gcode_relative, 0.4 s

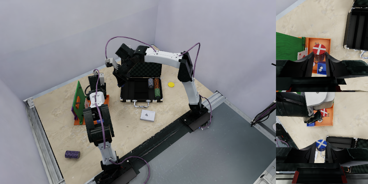R 367 30 206, 22 62 -75, 83 -53 -20, 38. L 422 154 118, 66 -28 -69, -48 -87 -11, 38. Camera -248 336 980, 50 -36 -78, -58 -82 1

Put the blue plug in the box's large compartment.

T1 G91 G1 X0.0 Y0.0 Z0.0 A0.0 B0.0 C0.0 S25.1
T2 G91 G1 X26.9 Y-13.4 Z-11.1 A4.6 B12.6 C-0.4 S24.6
